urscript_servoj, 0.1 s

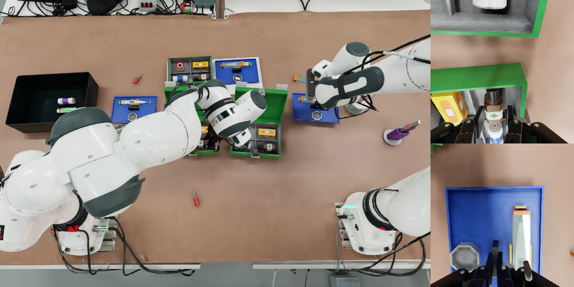R joints 33 10 -17 -146 6 157 -73, 433 -405 54, 0 -1 -100, 100 -8 0, 9. L joints -90 43 30 -99 -10 109 35, 269 72 49, -7 48 -87, -100 1 8, 33. Camera -99 25 1034, 35 1 -94, 0 -100 -1
servoj([0.5834, 0.1820, -0.2914, -2.5563, 0.1099, 2.7384, -1.2803]) # right
rq_move(230) # right
servoj([-1.5769, 0.7455, 0.5267, -1.7330, -0.1757, 1.8992, 0.6188]) # left
rq_move(160) # left

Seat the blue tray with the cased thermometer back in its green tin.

servoj([0.6394, -0.1772, -0.2901, -2.7282, -0.0995, 2.5659, -1.0302]) # right
rq_move(255) # right
servoj([-1.5830, 0.6999, 0.5604, -1.7027, -0.1443, 1.8337, 0.6233]) # left
rq_move(159) # left
